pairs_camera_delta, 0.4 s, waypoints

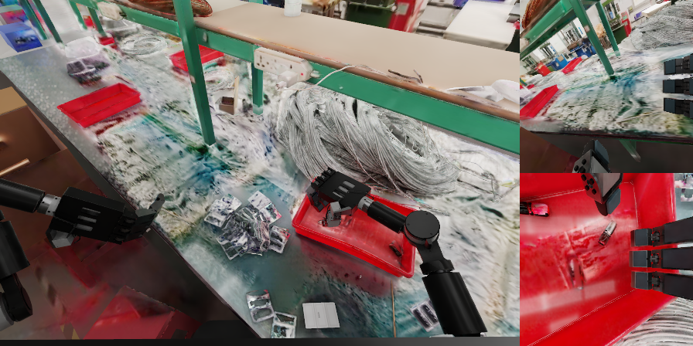R 219 144 854, 12 73 68, 5 68 -74, 45, tips -111 -62 133, -110 -114 134, -86 -132 134, -63 -152 126. L -417 96 707, -31 -39 87, 95 -20 24, 114, tips -111 41 144, -161 174 130, -136 197 129, -109 215 122. Base. Camera 768, -1 -69 -72

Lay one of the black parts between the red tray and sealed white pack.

R: position x=+4 y=+22 z=+23 rotation rx=-0.1 ry=-0.2 rz=-0.6 grip=-1 thumb thumb_x=+0 thumb_y=+0 thumb_z=+0 index index_x=+0 index_y=+0 index_z=+0 ring ring_x=+0 ring_y=+0 ring_z=+0 | L: position x=+0 y=+0 z=+0 rotation rx=-0.1 ry=+0.0 rz=+0.0 thumb thumb_x=+0 thumb_y=+0 thumb_z=+0 index index_x=+0 index_y=+0 index_z=+0 middle middle_x=+0 middle_y=-1 middle_z=+0 ring ring_x=+0 ring_y=+0 ring_z=+0 | base forward=+0 left=+0 turn_left=+0.0
